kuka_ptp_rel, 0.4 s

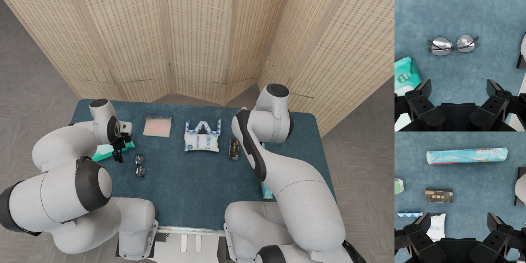R joints -1 -40 0 -154 0 113 46, 324 -254 296, -4 1 -100, -100 3 4, 85. L joints 0 -15 18 -158 8 128 47, 302 348 138, -25 -4 -97, -96 -15 26, 85. Camera -94 -18 1147, 47 0 -88, 3 -100 1

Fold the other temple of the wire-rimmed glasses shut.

END
